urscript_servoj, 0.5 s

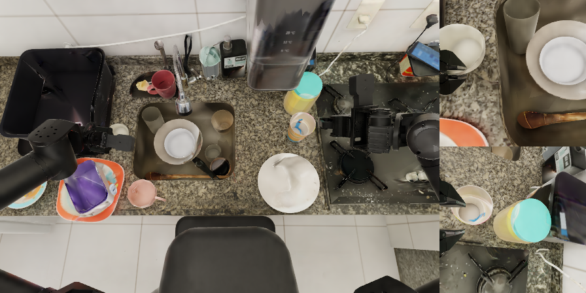R joints -35 -65 28 -105 -117 64 -44, 486 -304 315, 49 19 -85, 16 -98 -13, 29. L joints 84 109 52 -102 7 21 -41, 463 397 182, 27 -4 -96, -95 14 -27, 5. Camera 150 -1 1048, 33 3 -94, 1 -100 -2
servoj([-0.6062, -1.1372, 0.4922, -1.8370, -2.0476, 1.1157, -0.7632]) # right
rq_move(185) # right
servoj([1.4623, 1.8966, 0.9157, -1.7844, 0.1290, 0.3590, -0.7232]) # left
rq_move(242) # left

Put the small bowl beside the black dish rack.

rq_move(183) # right
servoj([1.4888, 1.9146, 0.9096, -1.7555, 0.1366, 0.3474, -0.6994]) # left
rq_move(255) # left
